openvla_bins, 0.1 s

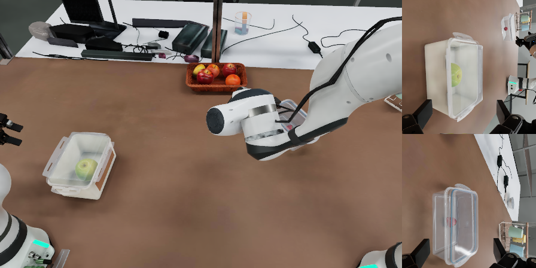R 254 -65 936, 63 -9 77, 47 -74 -47, 88. L -582 9 835, 85 38 37, 52 -49 -70, 88. Camera 863, 0 -63 -78

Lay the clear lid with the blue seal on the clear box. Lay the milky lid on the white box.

128 128 128 128 128 128 255 128 128 128 128 128 128 254
